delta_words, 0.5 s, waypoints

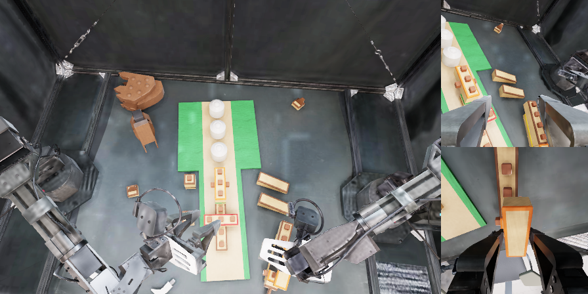R 165 766 52, 0 100 -1, 94 0 -34, 31. L -22 627 138, 65 39 65, 75 -47 -46, 50. Camera 867, 1 90 44, 100 -1 0

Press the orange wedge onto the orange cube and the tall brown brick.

R left 3 down 5 away 5 tipaway 0 close 31 L up 1 tipaway 0 close 1
